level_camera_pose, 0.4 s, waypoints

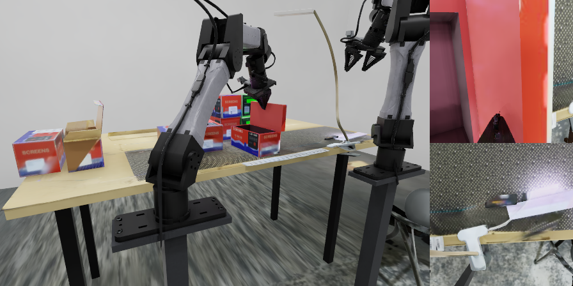R 548 -48 945, -17 89 43, 93 -1 37, 94. L 182 92 884, 27 88 39, 84 -41 36, 0. Camera 254, 0 26 97, 100 0 0
R637488486483589543593499537094 L546523471527588539584459536000

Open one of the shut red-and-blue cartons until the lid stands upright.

L545523472526589538583460537000
